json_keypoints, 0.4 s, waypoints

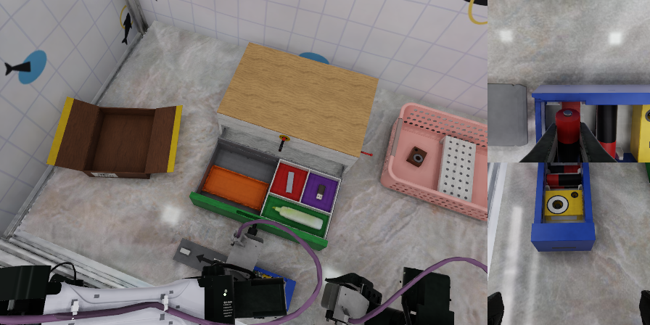R 179 -156 83, -1 70 -71, 100 1 -1, 85. L 173 25 40, 30 -1 -95, 2 -100 2, 13. Camera 144 0 753, 36 14 -92, 35 -94 0
{"right": {"points": [180.5, -240.7, 168.2, 127.0, -156.6, 83.3, 231.9, -155.8, 82.7]}, "left": {"points": [136.7, 26.5, 154.2, 173.2, 8.3, 40.1, 172.7, 41.5, 39.5]}}

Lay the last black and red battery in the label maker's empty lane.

{"right": {"points": [180.5, -240.7, 168.2, 126.9, -156.5, 83.4, 232.0, -155.8, 82.7]}, "left": {"points": [135.3, 23.7, 149.3, 170.5, 13.4, 34.6, 170.3, 33.4, 34.5]}}
